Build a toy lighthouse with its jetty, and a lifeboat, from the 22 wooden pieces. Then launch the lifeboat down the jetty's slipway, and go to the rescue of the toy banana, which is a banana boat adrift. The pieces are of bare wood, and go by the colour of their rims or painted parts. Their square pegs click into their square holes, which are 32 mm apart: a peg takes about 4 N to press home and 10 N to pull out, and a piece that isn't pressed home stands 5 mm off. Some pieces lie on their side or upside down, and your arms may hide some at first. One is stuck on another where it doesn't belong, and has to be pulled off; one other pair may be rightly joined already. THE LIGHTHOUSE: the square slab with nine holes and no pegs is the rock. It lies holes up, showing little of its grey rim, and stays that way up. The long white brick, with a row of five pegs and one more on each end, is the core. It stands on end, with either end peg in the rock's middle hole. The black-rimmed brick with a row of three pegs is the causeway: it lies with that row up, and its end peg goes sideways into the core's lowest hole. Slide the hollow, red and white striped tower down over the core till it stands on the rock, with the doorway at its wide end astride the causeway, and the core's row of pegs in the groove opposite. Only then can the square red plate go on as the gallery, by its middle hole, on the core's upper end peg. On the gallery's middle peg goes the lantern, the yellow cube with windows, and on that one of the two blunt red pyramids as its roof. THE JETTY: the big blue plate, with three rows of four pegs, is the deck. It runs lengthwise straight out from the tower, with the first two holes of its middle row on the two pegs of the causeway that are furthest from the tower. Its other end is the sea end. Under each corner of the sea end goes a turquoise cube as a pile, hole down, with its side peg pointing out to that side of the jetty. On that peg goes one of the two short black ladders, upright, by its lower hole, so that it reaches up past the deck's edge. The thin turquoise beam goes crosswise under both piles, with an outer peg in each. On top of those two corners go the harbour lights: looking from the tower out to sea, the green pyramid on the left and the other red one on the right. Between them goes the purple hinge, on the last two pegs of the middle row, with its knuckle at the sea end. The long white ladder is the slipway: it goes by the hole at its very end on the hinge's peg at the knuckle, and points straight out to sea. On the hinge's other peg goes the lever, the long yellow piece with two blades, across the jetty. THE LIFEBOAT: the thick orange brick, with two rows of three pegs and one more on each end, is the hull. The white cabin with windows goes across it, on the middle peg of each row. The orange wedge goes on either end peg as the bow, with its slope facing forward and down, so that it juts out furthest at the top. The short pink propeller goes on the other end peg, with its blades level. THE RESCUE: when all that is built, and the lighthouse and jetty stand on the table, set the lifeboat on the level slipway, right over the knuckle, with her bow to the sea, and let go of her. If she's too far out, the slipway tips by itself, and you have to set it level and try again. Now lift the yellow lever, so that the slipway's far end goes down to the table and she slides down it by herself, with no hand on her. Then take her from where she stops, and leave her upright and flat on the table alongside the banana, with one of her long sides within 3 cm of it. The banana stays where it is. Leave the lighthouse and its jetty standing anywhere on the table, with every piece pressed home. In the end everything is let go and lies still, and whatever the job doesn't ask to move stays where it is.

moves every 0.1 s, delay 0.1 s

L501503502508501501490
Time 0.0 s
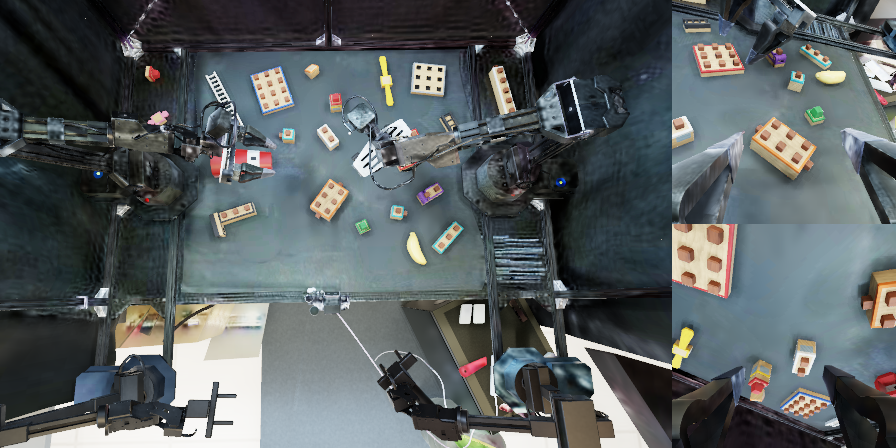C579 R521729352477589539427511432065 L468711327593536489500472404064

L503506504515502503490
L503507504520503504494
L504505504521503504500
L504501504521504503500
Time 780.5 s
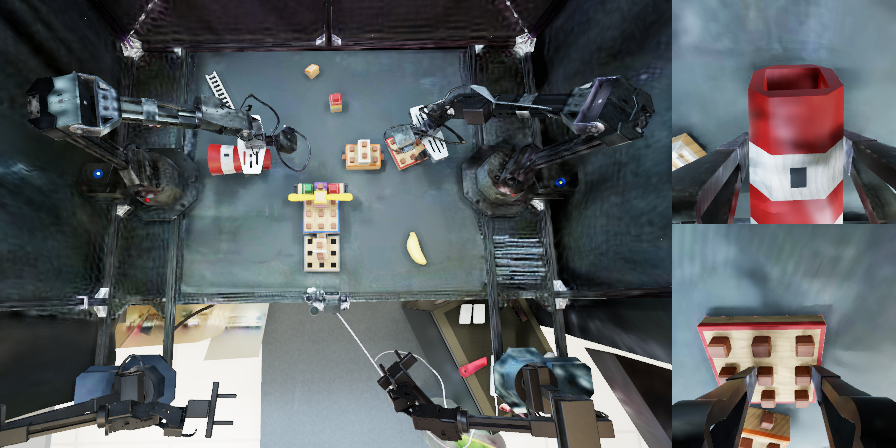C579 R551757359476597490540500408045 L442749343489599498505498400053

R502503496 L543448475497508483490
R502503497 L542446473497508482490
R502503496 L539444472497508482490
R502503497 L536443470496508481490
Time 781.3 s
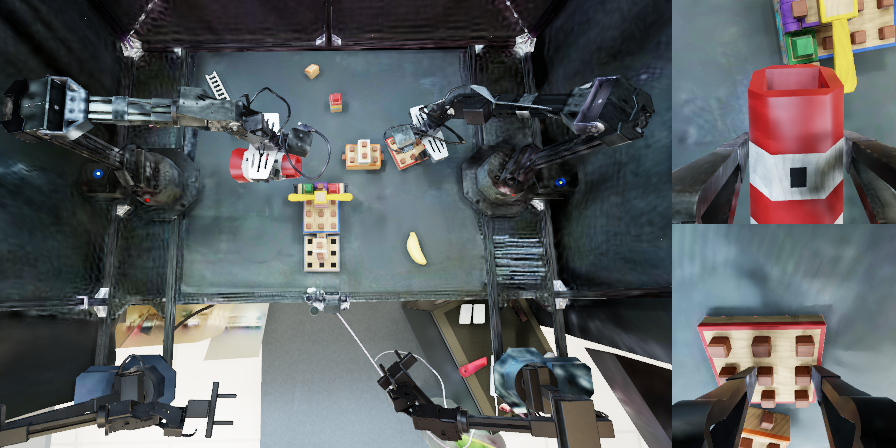C579 R551757359476597490540500408045 L466719325524596487484491402053

R502503496 L528456459491512480490
R502504496 L525461461491512480490
R502503497 L524463462491511480490
R501502497 L518470471493508485490
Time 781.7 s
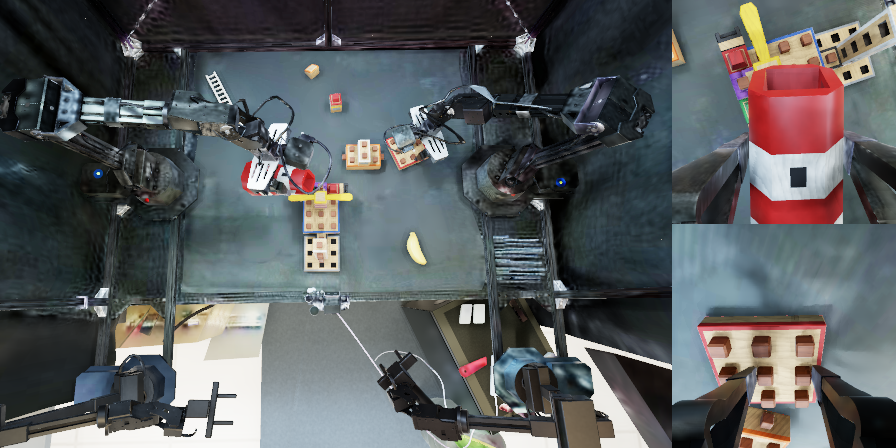C579 R551757359476597490540500408045 L474710313539588474468486406053

R502503497 L519470471493507485490
R502503497 L521470468492508484490
R502504496 L518475475493506486490
R501503497 L518472472493506485490
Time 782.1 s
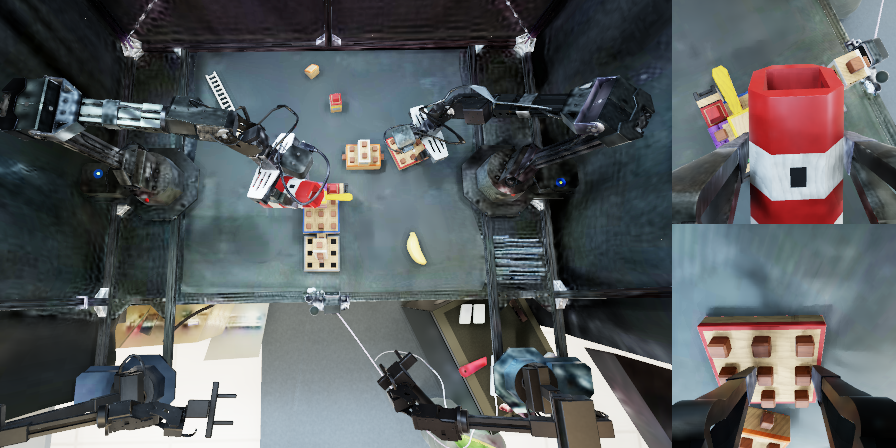C579 R551757359476597490540500408045 L480704304548580464458485411053

R502503496 L520466468492506483490
R502503496 L521459464491507479490
R502503497 L521455462490507478490
R502503497 L520452465490505478490
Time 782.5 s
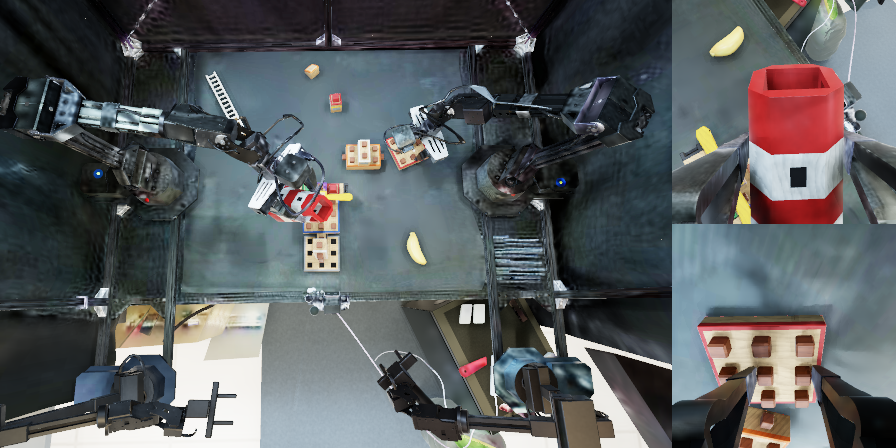C579 R551757359476597490540500408045 L486695293559566453447488416053

R501503497 L519452467490503478490
R502504497 L518448471490501478490
R502503496 L517448472489499478490
R502503496 L516447477490497478490
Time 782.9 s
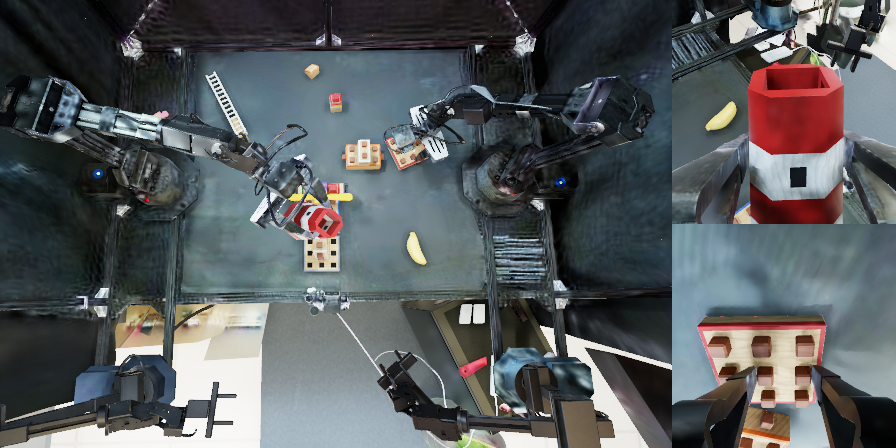C579 R551757359476597490540500408045 L493681283571545446443494418053

R502502497 L515445480489495479490
R502504496 L513446486490491480490
R502503497 L512448490490489481490
R502503497 L510457497492485485490
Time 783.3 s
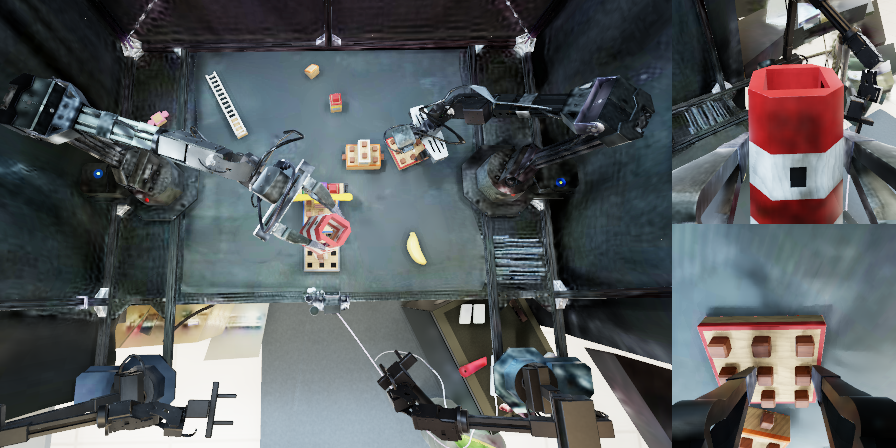C579 R551757359476597490540500408045 L500666277584522450448499414053

R502503496 L509461501493482488490
R502503497 L506472504495485490490
R501503497 L503483504498488496490
R503504496 L501494502499491502490
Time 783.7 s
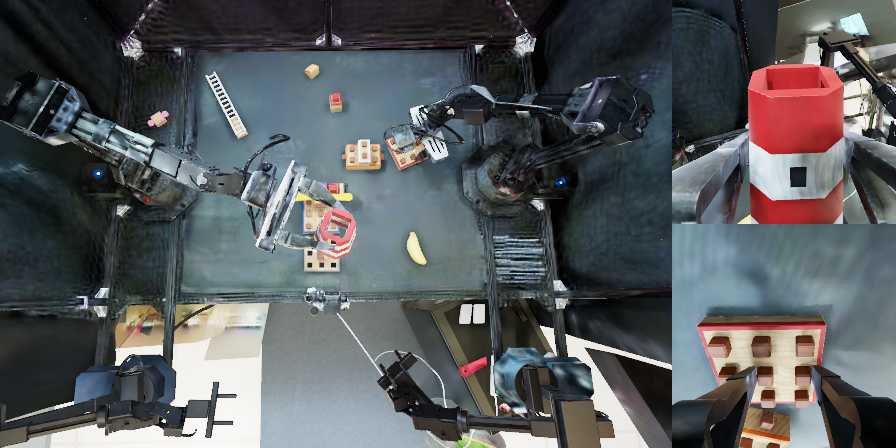C579 R551757359476597490540500408045 L503659278593509464463501407053

R501502497 L500502504498488506490
R502502497 L497517504498485509490
R502503497 L494527502500485510490
R502503496 L494523500501489508490
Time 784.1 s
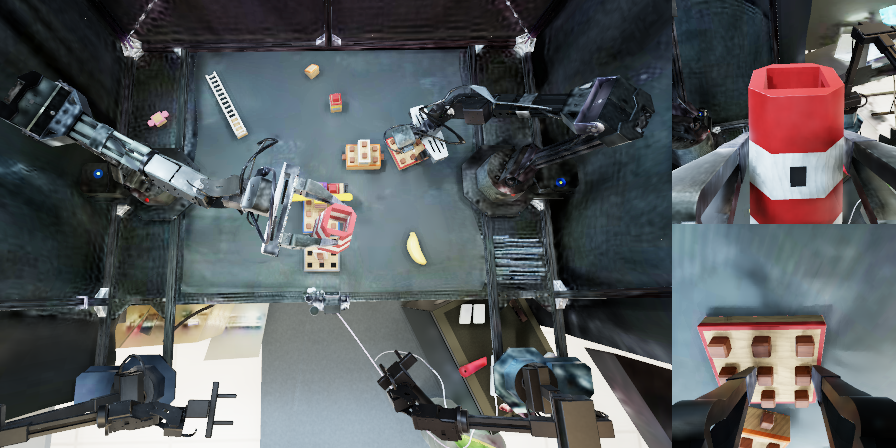C579 R551757359476597490540500408045 L503663281596517480480498402053

R502504496 L494529503502489505490
R502504496 L494535505503488503490
R502503497 L494532504504489501490
R502503496 L492526500503491497490
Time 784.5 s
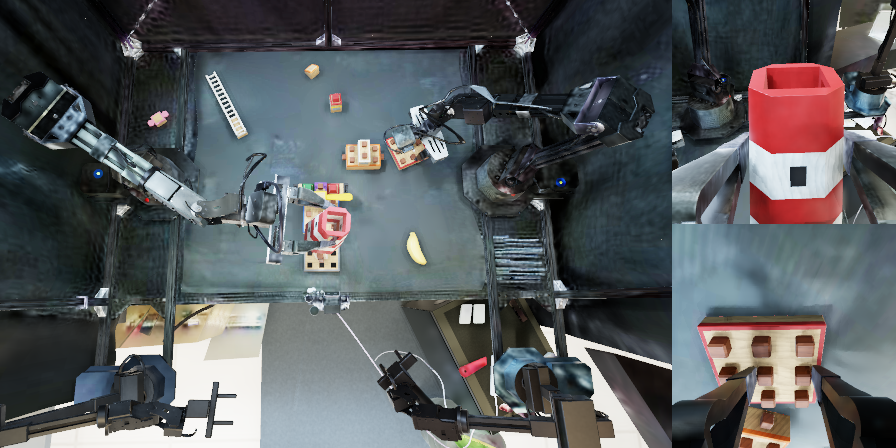C579 R551757359476597490540500408045 L502675283597523494494498400053

R502503496 L491521498502493493490
R501502497 L493514498503495493490
R502503496 L492508495503498491490
R502503496 L491505492501499490490
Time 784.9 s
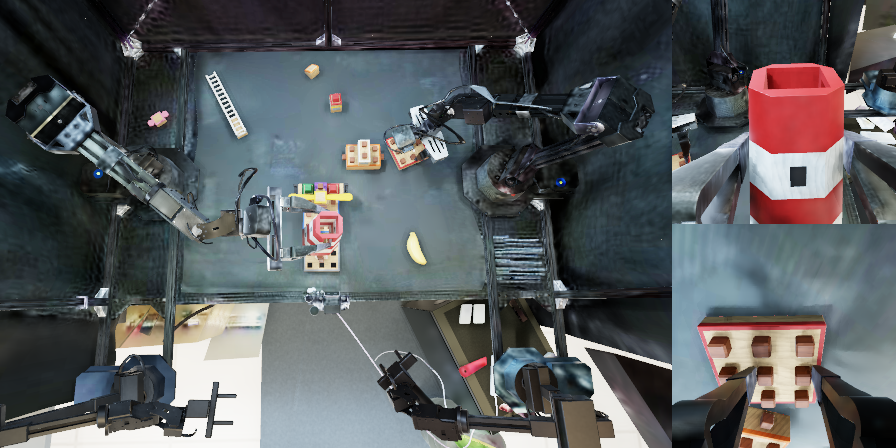C579 R551757359476597490540500408045 L500682283598517502502498400053

R501503497 L491505489501500490490
R501503496 L494501492502501492490
R501503496 L496502495502501494490
R502503497 L498503496501501496490
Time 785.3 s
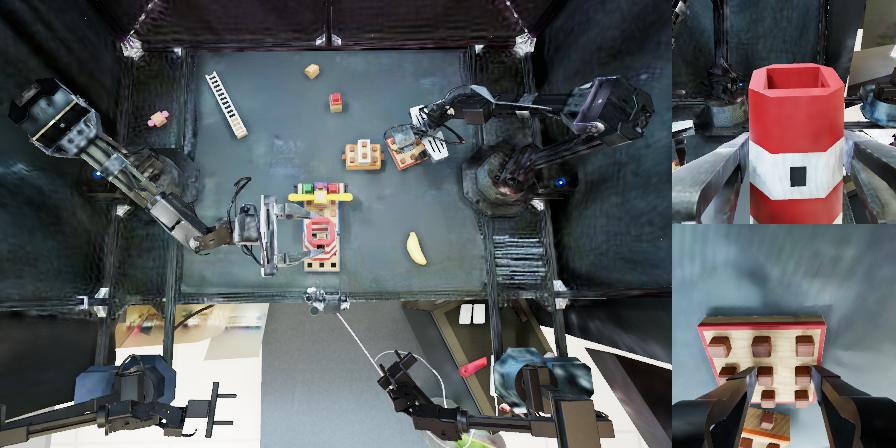C579 R551757359476597490540500408045 L498684281600509501502497400053

R502503497 L499504497501501497490
R502503497 L499503497501500496490
R502503497 L498506496501501497490
R502503496 L498503495501501497490
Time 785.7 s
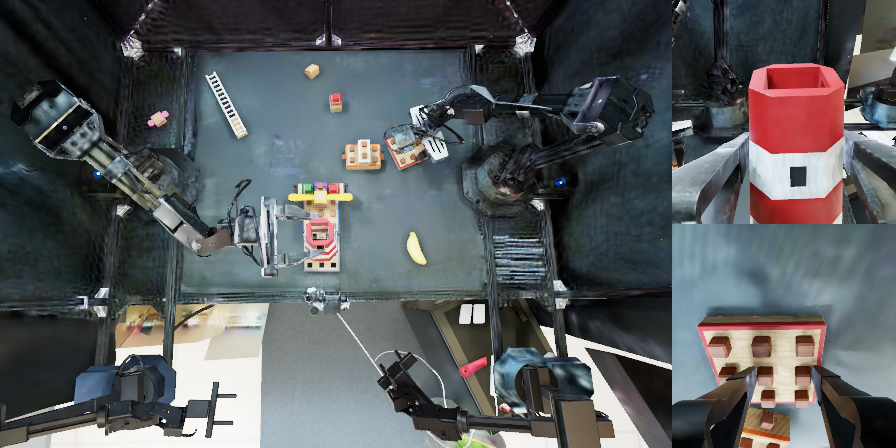C579 R551757359476597490540500408045 L497687281600507501502497400053

R502503497 L499498496
R501502497 L499498497
R501502497 L499496496
R502503497 L499498497
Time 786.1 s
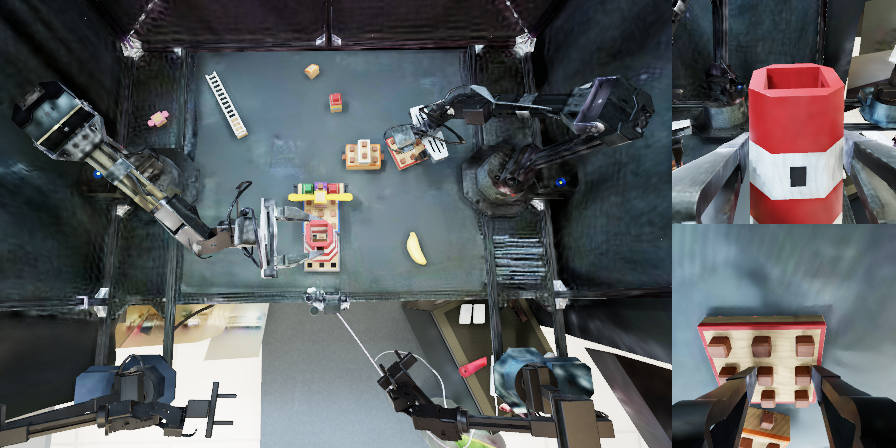C579 R551757359476597490540500408045 L497687280600507501501497400053

R502503497 L499497497
R502503495 L499496497
R502503497 L499497497
R502503497 L499498497
R502504496 L499498497
R502503496 L499496497
R502503496 L499496497
R501502497 L499496497
R502503497 L499496498
R501503497 L499496496
R502503497 L499497497
R502503497 L499496498
R503503496 L499498497
R502503497 L499497497
R501503497 L499497497
R502503496 L500496498
R503504496 L499498497
R501503497 L500498499
R502503496
R502503496
R502503496
R502504496
R502503497
R502503496
R501503497 L501498500
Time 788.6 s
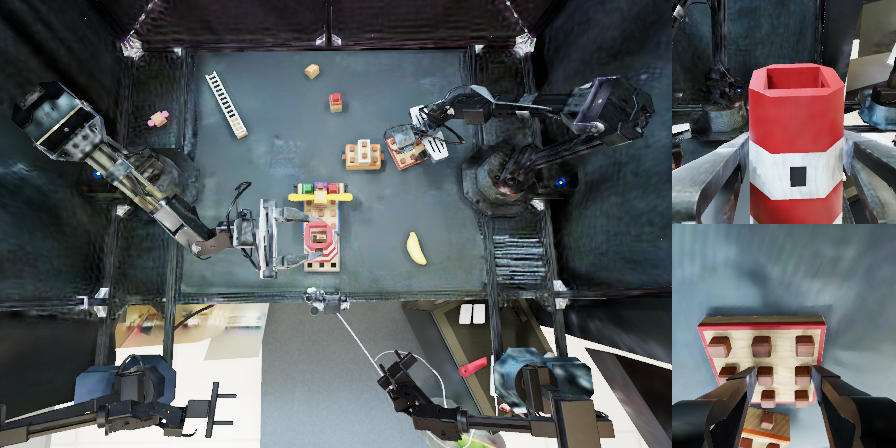C579 R551757359476597490540500408045 L497687280600506500500498400053

R502503497
R501502497
R501503497
R502503497
R502503497
R502502497
R502503496
R503504496
R501503497
R502503497
R502503496
R502503496 L499499505
R502503497 L498498510500501500490
R502504497 L497499510
R502503496 L499501511
R501502497 L500502508
R502503497 L500504505
